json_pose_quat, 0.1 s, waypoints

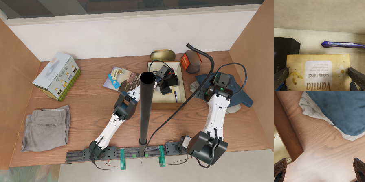R 249 -391 217, 35 -20 -91, -50 -87 0, 92. L 399 -226 79, 12 -57 -81, -99 -4 -12, 74. Camera -104 18 1007, 47 -2 -88, -6 -100 -2
{"right": {"position": [0.249, -0.391, 0.217], "rotation": [0.053, 0.945, -0.253, 0.200], "gripper": 0.092}, "left": {"position": [0.399, -0.226, 0.079], "rotation": [0.169, 0.674, -0.672, 0.256], "gripper": 0.074}}

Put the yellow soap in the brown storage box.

{"right": {"position": [0.249, -0.391, 0.216], "rotation": [0.056, 0.946, -0.249, 0.200], "gripper": 0.093}, "left": {"position": [0.389, -0.231, 0.047], "rotation": [0.177, 0.675, -0.676, 0.236], "gripper": 0.069}}
